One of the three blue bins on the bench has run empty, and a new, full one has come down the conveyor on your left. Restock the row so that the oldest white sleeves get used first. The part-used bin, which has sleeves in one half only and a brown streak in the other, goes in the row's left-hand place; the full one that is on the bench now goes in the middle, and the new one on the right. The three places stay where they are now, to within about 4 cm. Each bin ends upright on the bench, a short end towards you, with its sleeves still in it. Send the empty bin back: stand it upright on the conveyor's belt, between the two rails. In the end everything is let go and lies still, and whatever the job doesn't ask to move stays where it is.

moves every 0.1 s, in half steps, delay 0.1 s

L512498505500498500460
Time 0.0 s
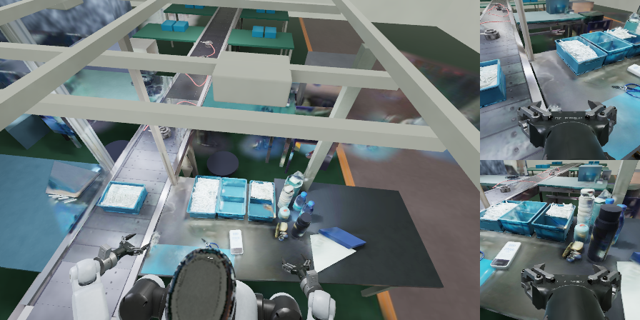C549 R575787335488558580599500515102e552745190 L377787356538559571588500452097e389756223

L525496509498498500460
L553492521498498500460
L572488532496494502460e504502500
L601486540496494502466e504508508
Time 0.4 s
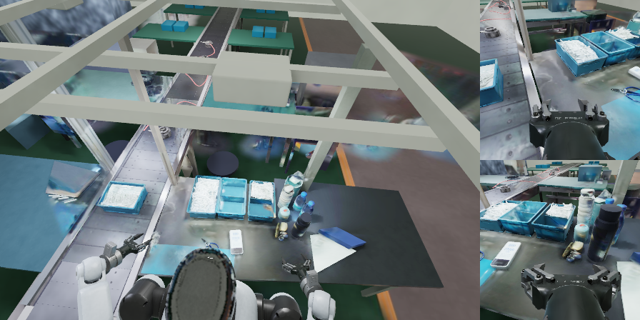C549 R575787335488558580599500515102e552745190 L385787360535561571590499456049e387754223

L619484543494494502479
L627484547496494502492
L632504536488492505500e315338557
L652510535486492503500e331372618
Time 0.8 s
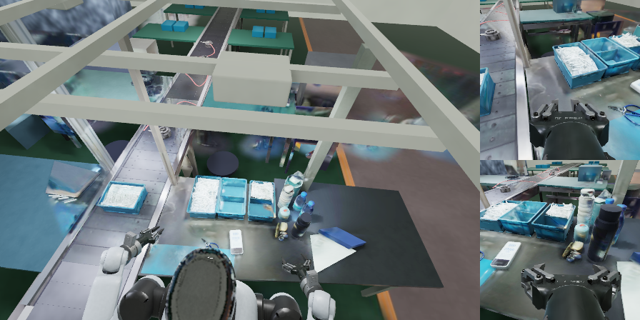C549 R575787335488558580599500515102e552745190 L403783370530562573592500462028e371743229

L656512535484492503500e358418671
L658514535484490505500e396470709
L654510537486490507500e440512732
L647508539486492507500e492556733
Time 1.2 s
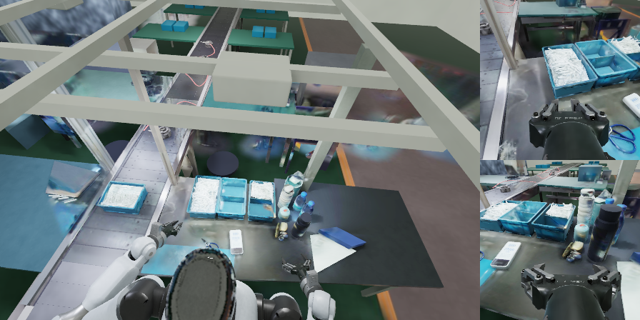C549 R575787335488558580599500515102e552745190 L432784380524568569595497470028e355738261

L639504544488492507500e539582720
L637504550490492507500e580596708
L641504554492492506500e614600692
L639502554494494504500e636588662
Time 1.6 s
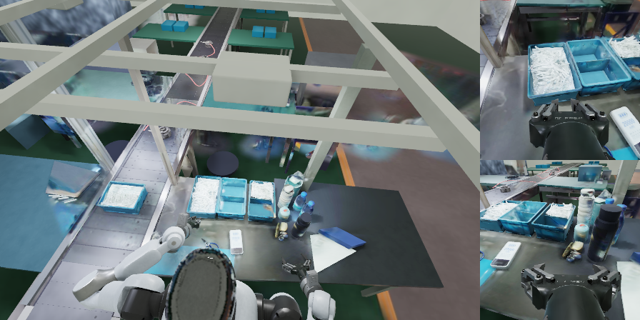C549 R575787335488558580599500515102e552745190 L458785389517573566597498477028e369752295

L625504549494494502500
L613512547492490502500
L615514547492490502500e580440660
L611516550492490502500e551370687
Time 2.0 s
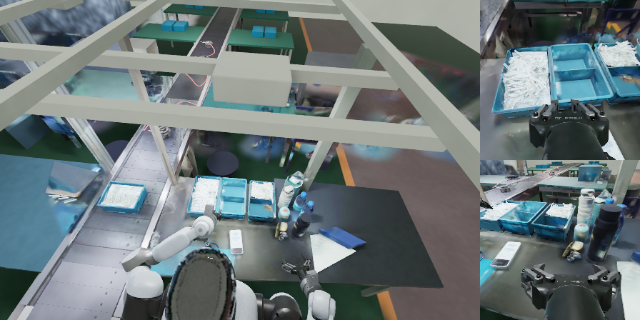C549 R575787335488558580599500515102e552745190 L482786395515576563598495482028e391757320

L594512563496490508500
L603518554494490508500
L605524548492488506500e621444579
L585516553496490506500
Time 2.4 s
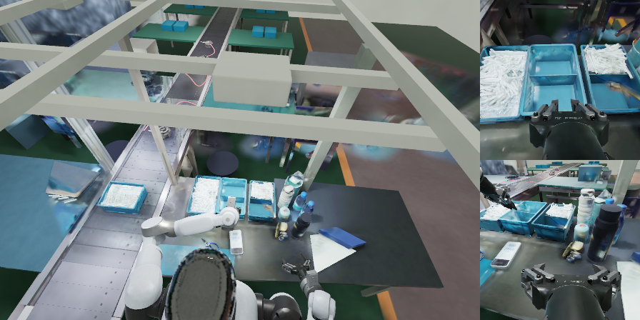C549 R575787335488558580599500515102e552745190 L507789407507579560599499490028e411741346

L573522542494490504500
L548518529496492502500
L531512520e535460524
L509508512e511462519
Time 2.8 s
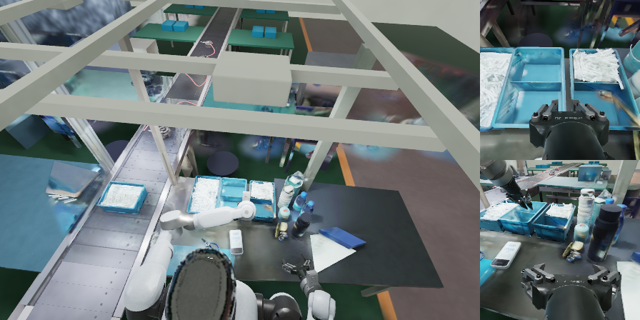C549 R575787335488558580599500515102e552745190 L516792411504581558600499494028e424737350

L501496510
hold
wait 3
L498508506500500500495
L499516512500500500495
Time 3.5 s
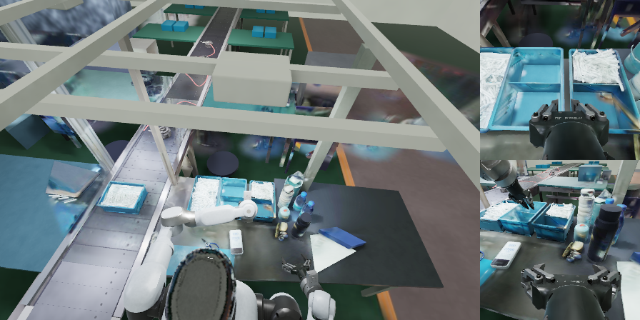C549 R575787335488558580599500515102e552745190 L517792413504581559600500494025e425733353

L496532526e498480508
L494544536e499478510
L489546547
L491552545500500502500
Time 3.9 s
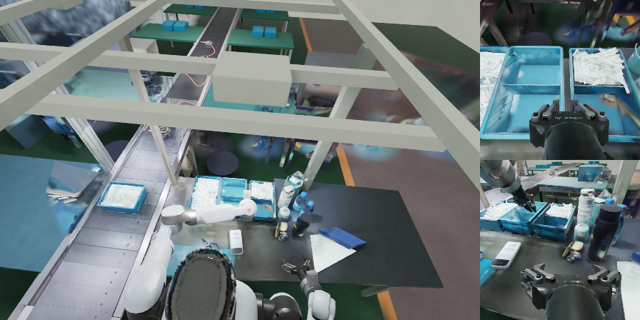C549 R575787335488558580599500515102e552745190 L516799419504581559600500493024e425731353

L494552536498502502491
L494546532498500500491
L496536526500498500494
L497532520
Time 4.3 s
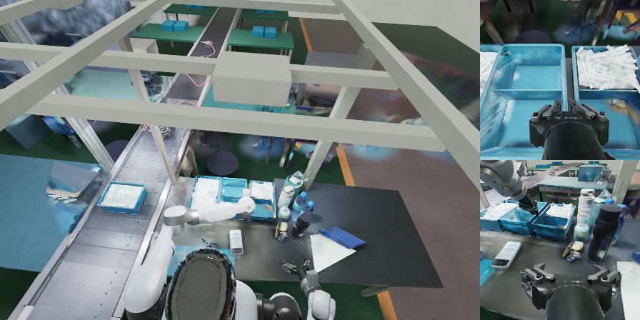C549 R575787335488558580599500515102e552745190 L516808426504581559600500493015e427733353

L499524514
L497516510
L498508504500500500484
L500504500500500500484
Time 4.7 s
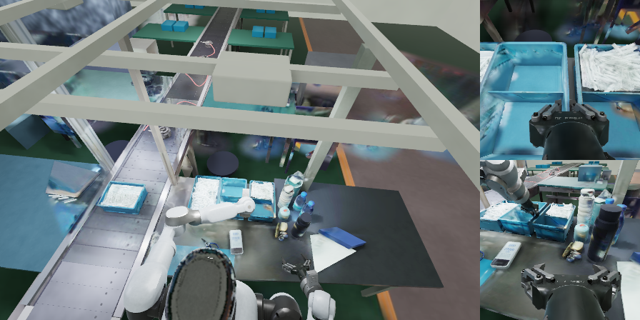C549 R575787335488558580599500515102e552745190 L516811428504581559600500493008e429733352

L500502500500500500492e500492504
hold
hold
hold
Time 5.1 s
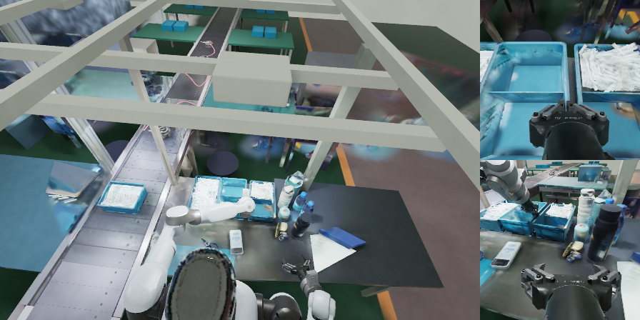C549 R575787335488558580599500515102e552745190 L516811428504581559600500493004e429732353

L500498498
L502494498
L504484498
L504472500
L506464504
L506462506
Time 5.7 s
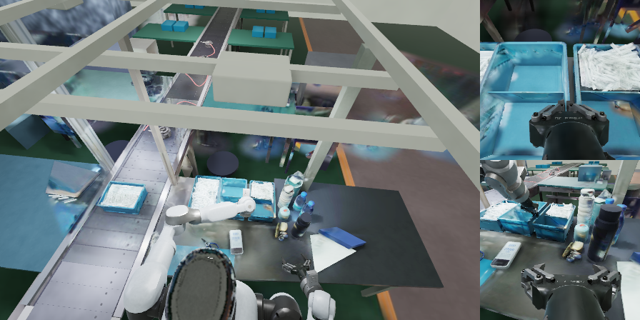C549 R575787335488558580599500515102e552745190 L517808427504581558600500493004e429731353

L504470504
L504478504
L502486504
L500490504e500488504
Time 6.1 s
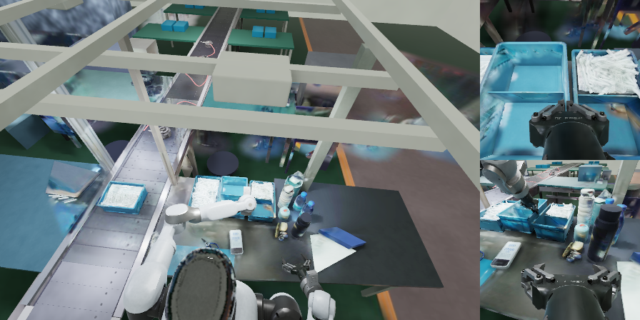C549 R575787335488558580599500515102e552745190 L517805427504581558600500493004e429730354

L500490502e500488504
L502488504
L500492504
L500492504
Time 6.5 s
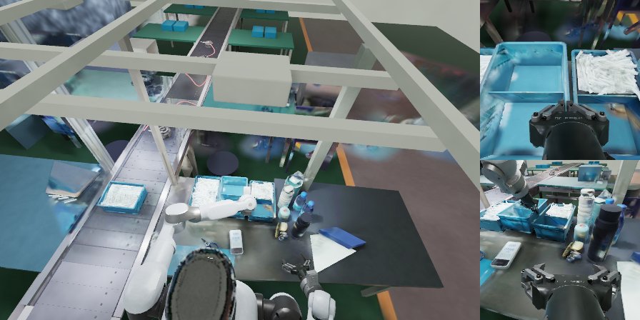C549 R575787335488558580599500515102e552745190 L517805427504581558600500493004e429729354

L500492504
L500492504
L500492504
L500494504
L500496502
L500496502
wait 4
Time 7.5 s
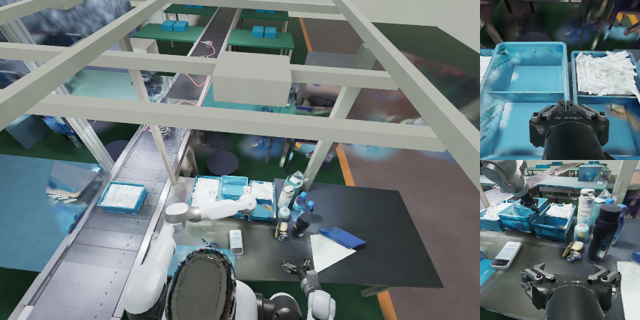C549 R575787335488558580599500515102e552745190 L517804428504581559600500493004e429728355

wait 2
L500492500
L500484500
L500464500
L498448500
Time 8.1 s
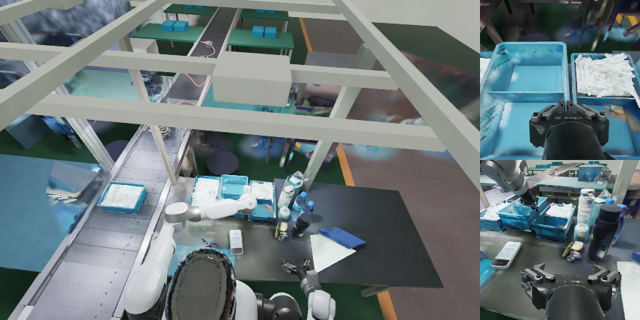C549 R575787335488558580599500515102e552745190 L517801428504581559600500493004e429727355

L500426502
L500416498
L487420491
L473432484e463452512
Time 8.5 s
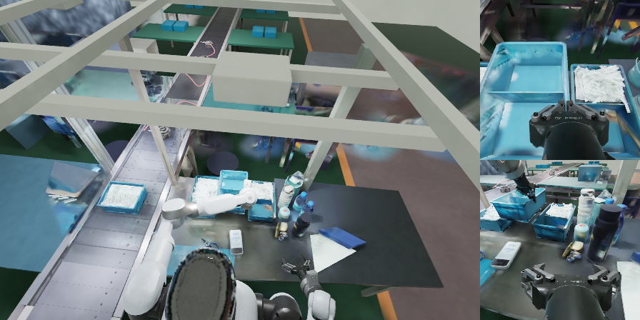C549 R575787335488558580599500515102e552745190 L516785427504581559600500493004e425721357

L450454473e438456508
L434464468
L415488451
L408496443
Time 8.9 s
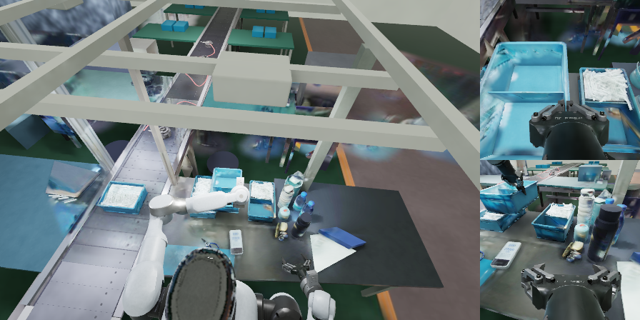C549 R575787335488558580599500515102e552745190 L502777422503581559600500494004e410714356

L404502440e392474474
L406504437e394466468
L404500442
L404502440
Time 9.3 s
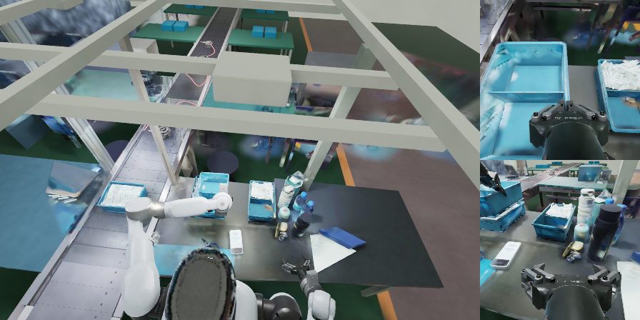C549 R575787335488558580599500515102e552745190 L477777410503581559600500494004e386710348

L404502440
L404504438498504500496
L404504438e403474422
L404504440e407472411
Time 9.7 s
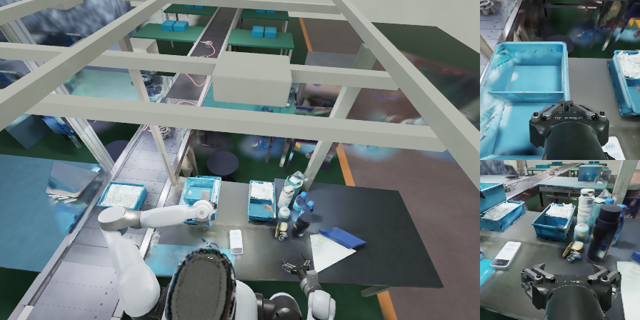C549 R575787335488558580599500515102e552745190 L456777398504581559600500493004e366707332

L402502444
L400502442
L402504440
L404504440
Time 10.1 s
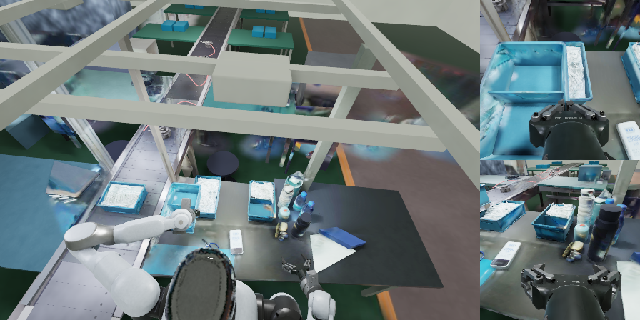C549 R575787335488558580599500515102e552745190 L438777389504581559600500493004e351702312

L400504442
L399504444
L399504446
L399502446498502500496
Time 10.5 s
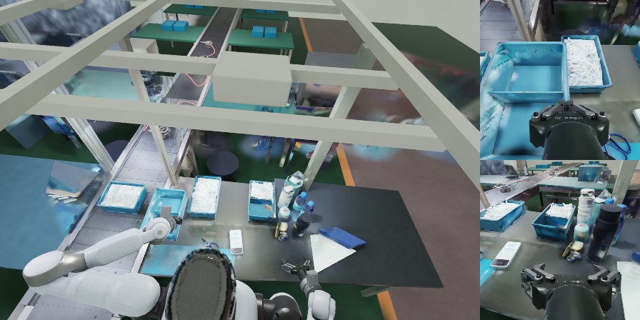C549 R575787335488558580599500515102e552745190 L414777378505581559600501491004e343694278

L397498450
L393496452e520428365
L391496456e531414384
L385496461
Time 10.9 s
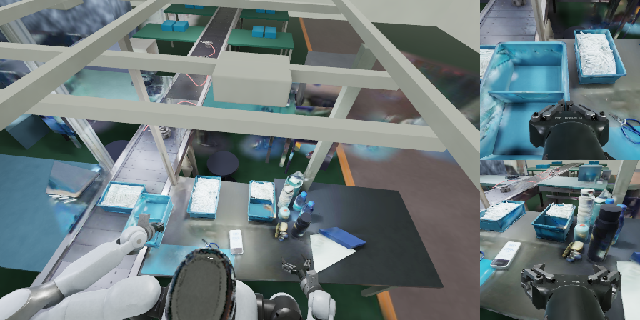C549 R575787335488558580599500515102e552745190 L396775369506581559599500490004e345684254

L381498461
L381502461e542422439
L379508461e540416464
L377508461
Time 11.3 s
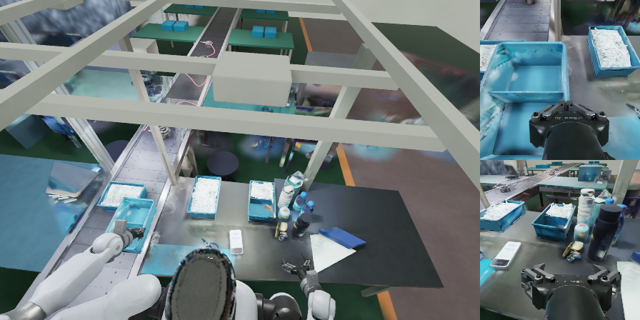C549 R575787335488558580599500515102e552745190 L374775362506581559599500489004e352671240

L380516463
L382524465e514466499
L386536465e505474514
L386546463
